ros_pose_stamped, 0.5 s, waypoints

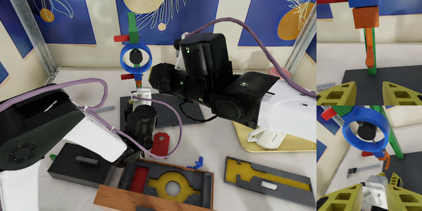R 331 12 293, 74 55 -38, 34 -80 -49, 24. L 407 84 127, 98 16 -12, 15 -99 -7, 27. Camera -81 -9 606, 70 4 -71, 5 -100 -1
right_pose: {position: {x: 0.3307, y: 0.0124, z: 0.2928}, orientation: {x: -0.831, y: -0.035, z: -0.460, w: 0.312}}
right_gripper: {position: 0.0236}
left_pose: {position: {x: 0.4067, y: 0.0844, z: 0.1273}, orientation: {x: -0.746, y: -0.036, z: -0.660, w: 0.077}}
left_gripper: {position: 0.0272}

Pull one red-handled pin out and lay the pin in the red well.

right_pose: {position: {x: 0.3433, y: 0.0700, z: 0.3467}, orientation: {x: -0.736, y: 0.154, z: -0.464, w: 0.469}}
right_gripper: {position: 0.0241}
left_pose: {position: {x: 0.4101, y: 0.0813, z: 0.1532}, orientation: {x: -0.724, y: -0.064, z: -0.684, w: 0.061}}
left_gripper: {position: 0.0256}
